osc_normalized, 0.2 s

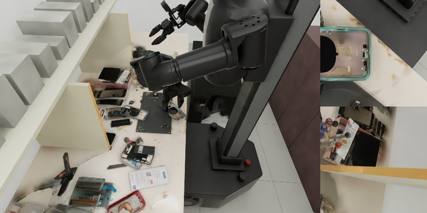R 376 -346 253, 78 20 -59, 25 -97 0, 92. L 207 18 33, -11 14 -98, 77 64 0, 75. Camera 223 791 886, 5 -68 -73, -100 -8 0

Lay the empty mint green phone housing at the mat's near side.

[0.000, 0.000, 0.000, 0.000, 0.000, 0.000, -1.00, -0.037, -0.017, -0.014, 0.003, 0.003, -0.236, -0.39]
